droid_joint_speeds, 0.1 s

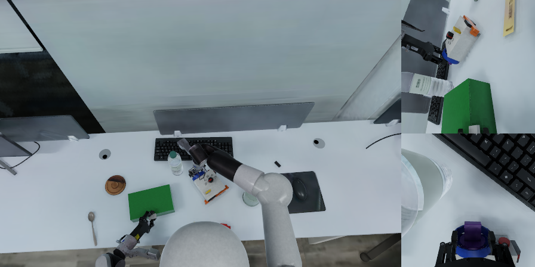R joints 88 4 -105 -53 137 63 -39, 508 21 70, 10 7 -99, 55 -84 -1, 49. L joints 42 11 -24 -119 47 -39 -32, 300 241 58, 76 -51 -41, -53 -11 -84, 32. Camera 55 -5 1252, 50 0 -87, -4 -100 -2

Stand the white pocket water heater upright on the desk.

[-0.06, -0.05, 0.00, 0.09, -0.11, -0.01, 0.09, 0.31, 0.02, -0.01, 0.00, -0.02, 0.00, 0.00, 0.00, 0.55]
